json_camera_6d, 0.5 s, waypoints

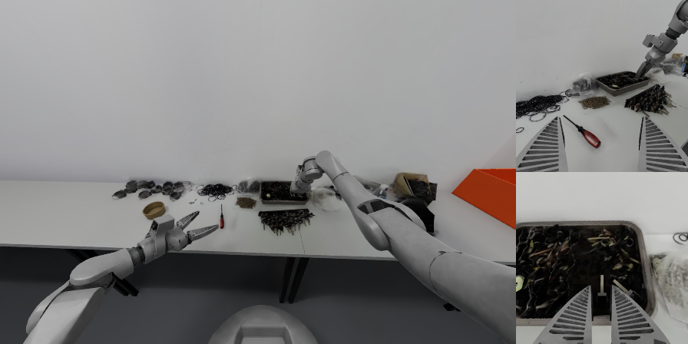R 231 136 896, 1 47 89, 100 3 -3, 29. L -227 211 637, 54 -16 83, 82 30 -48, 119. Base. Camera 671, 0 -84 -54
{"right": {"position": [0.231, 0.136, 0.896], "rotation": [0.036, -0.885, 0.464, 0.999, 0.025, -0.030], "gripper": 0.029}, "left": {"position": [-0.227, 0.211, 0.637], "rotation": [0.171, -0.941, -0.291, 0.823, 0.300, -0.483], "gripper": 0.119}, "base": [0.000, 0.000, 0.000]}

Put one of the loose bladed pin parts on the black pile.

{"right": {"position": [0.228, 0.148, 0.899], "rotation": [0.032, -0.883, 0.469, 0.999, 0.023, -0.025], "gripper": 0.029}, "left": {"position": [-0.227, 0.211, 0.637], "rotation": [0.172, -0.941, -0.291, 0.823, 0.300, -0.483], "gripper": 0.119}, "base": [0.000, 0.000, 0.000]}
